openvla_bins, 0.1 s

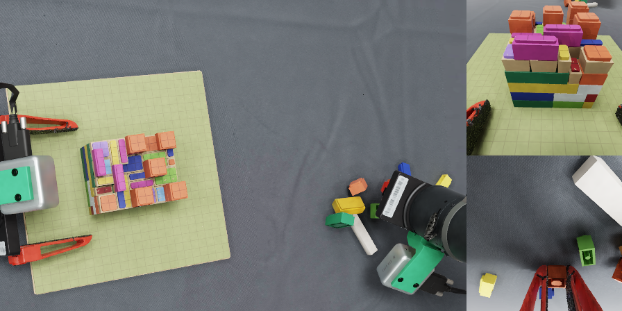R 183 38 828, -29 -19 94, -87 -35 -34, 14. L -153 26 692, 72 -6 69, 14 99 -6, 98. Camera 704, 39 -11 -91

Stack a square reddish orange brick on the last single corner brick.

129 128 127 127 129 129 0 128 128 128 128 128 128 255
